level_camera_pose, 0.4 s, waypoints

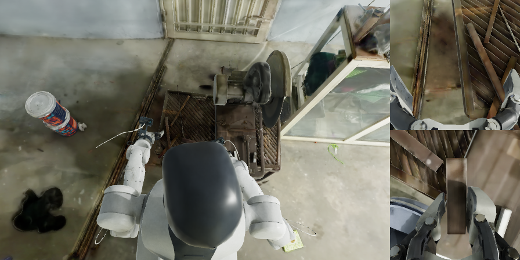R 158 1236 362, -21 76 62, 93 -5 37, 25. L -221 1222 489, 14 59 79, 98 2 -19, 126. Camera 1343, 2 93 37, 100 -2 0
R540809340479576562593495537025 L445805372514559579598502481126

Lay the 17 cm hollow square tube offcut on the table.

R527809356461579548569490572000
